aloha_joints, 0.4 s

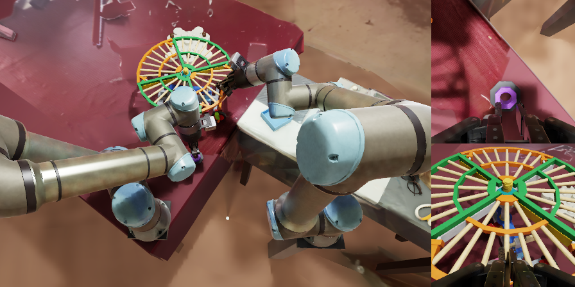R joints 98 -87 128 -161 -54 130, 465 56 198, 32 64 -70, 91 -40 5, 8. L joints 33 -113 146 -124 -91 -164, 251 151 83, 0 -1 -100, -95 -30 1, 22. Camera -198 44 975, 47 3 -88, 3 -100 -1
[0.574, -1.978, 2.551, -2.159, -1.582, -2.865, 0.25, 1.705, -1.520, 2.240, -2.812, -0.937, 2.273, 0.09]

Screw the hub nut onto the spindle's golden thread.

[0.572, -1.903, 2.591, -2.267, -1.577, -2.879, 0.61, 1.705, -1.520, 2.240, -2.812, -0.937, 2.273, 0.00]
